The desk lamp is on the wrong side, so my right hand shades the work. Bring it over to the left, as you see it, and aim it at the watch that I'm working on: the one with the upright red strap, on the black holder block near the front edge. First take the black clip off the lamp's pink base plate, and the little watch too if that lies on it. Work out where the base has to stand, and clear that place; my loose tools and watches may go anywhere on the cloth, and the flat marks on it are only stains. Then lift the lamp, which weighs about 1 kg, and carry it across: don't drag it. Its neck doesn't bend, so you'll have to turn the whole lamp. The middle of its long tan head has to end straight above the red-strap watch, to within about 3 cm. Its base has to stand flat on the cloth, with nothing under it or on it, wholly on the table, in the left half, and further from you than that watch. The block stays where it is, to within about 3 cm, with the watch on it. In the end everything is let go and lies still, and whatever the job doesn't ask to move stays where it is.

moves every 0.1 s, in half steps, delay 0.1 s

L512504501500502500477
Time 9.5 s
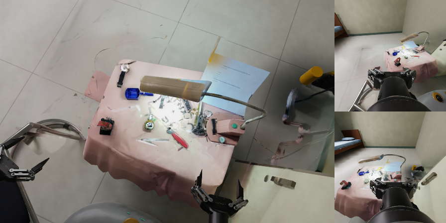C575 R540682255519555581597503476104e556646110 L403687276547559565579504439104e360650139

L526506504500504500477
L552512507500508500482e458494528
L568514510500512500495e447496541
L560516502498512500500
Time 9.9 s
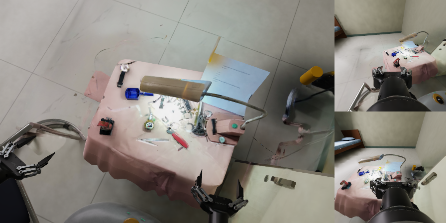C575 R540682255519555581597503476104e556646110 L411689277550559563576504435081e356651143

L558514507500510500500
L566518510500512502500e471518550
L576518511500514500500e468520560
L548512505498508500500
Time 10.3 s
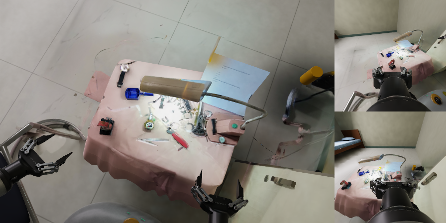C575 R540682255519555581597503476104e556646110 L424692279555559559571505429081e351653152

L546514507498508500500
L559516512500510500500
L574518510500512500500e482524567
L546510507500508500500e479508547
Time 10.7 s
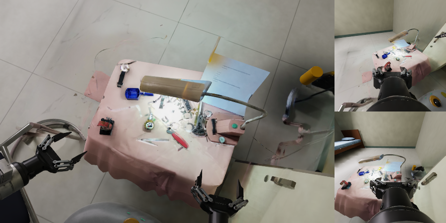C575 R540682255519555581597503476104e556646110 L435695281558560555566504425081e349658161

L546512505500510500500
L560518510500510500500
L574520510500512500500
L546510507500508500500e493512554
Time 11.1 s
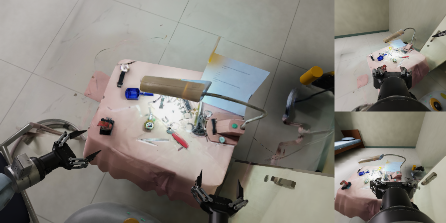C575 R540682255519555581597503476104e556646110 L446698282562560551561504421081e347661172

L546510509500508502500e484506563
L558518509500510502500
L576518509498514500500
L546514507498508500500e475490579
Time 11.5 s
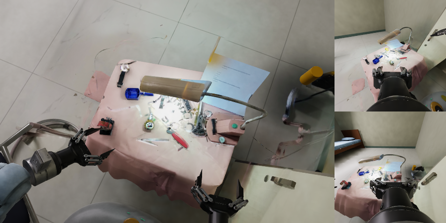C575 R540682255519555581597503476104e556646110 L457700283565560546556503417081e346663185

L541514511502508504500
L560518508500510502500
L574518510500514500500
L544512509500508500500
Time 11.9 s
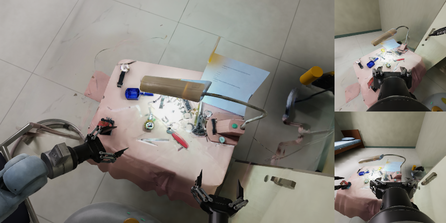C575 R540682255519555581597503476104e556646110 L468703285567561541550504413081e345664200

L544512509500508502500e508500561
L560516510500510502500e518502573
L569520514500512502500
L544514509500508500500
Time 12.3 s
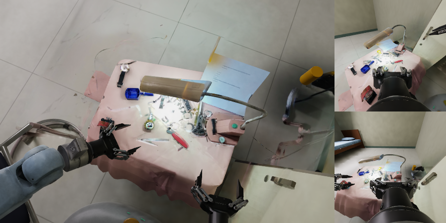C575 R540682255519555581597503476104e556646110 L478706287570562537544504410081e350665211

L544512509500508500500
L558518509500510502500
L573520512500512500500e544506569
L546514509500508500500e521494553
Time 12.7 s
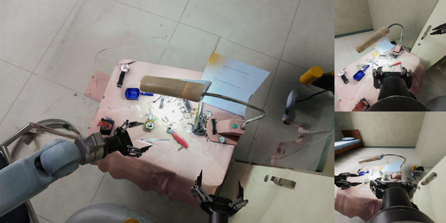C575 R540682255519555581597503476104e556646110 L490709288572562531538503407081e356667221

L541516511500508502500
L555520511500510502500
L571522512500512502500
L544514509500506502500e529492546
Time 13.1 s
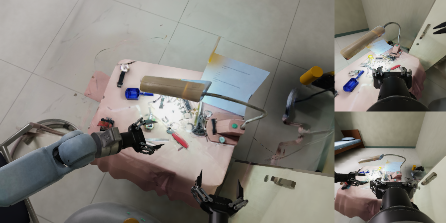C575 R540682255519555581597503476104e556646110 L500713290573563526531503405081e364668230

L541514511500506500500e527488548
L553522513502512502500
L569528514500514502500
L543516511500506500500
